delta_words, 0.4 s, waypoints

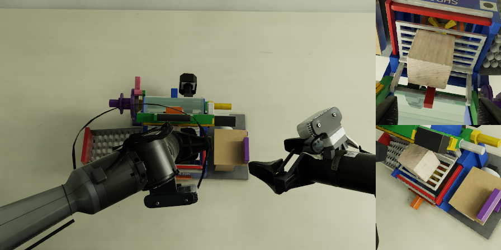R 174 630 232, -64 66 39, 73 38 56, 99. L -14 661 264, 8 88 47, -99 13 -7, 63. Camera 849, 3 91 42, 100 -4 0

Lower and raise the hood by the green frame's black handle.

R left 10 up 14 near 9 tipaway 6 ccw 9 tipright 12 close 7 L left 26 up 38 near 32 tipnear 3 ccw 10 tipright 12 open 1
